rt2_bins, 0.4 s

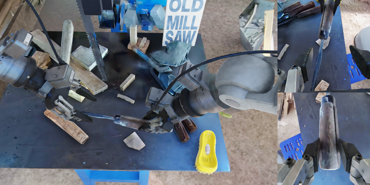R 481 80 152, 14 57 -81, 97 -24 -1, 31. L 488 210 212, -1 -64 -77, -100 0 1, 57. Camera 177 88 710, 59 1 -81, 1 -100 0

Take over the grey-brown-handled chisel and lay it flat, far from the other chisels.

0 130 153 128 130 129 161 255 127 117 104 128 128 125 113
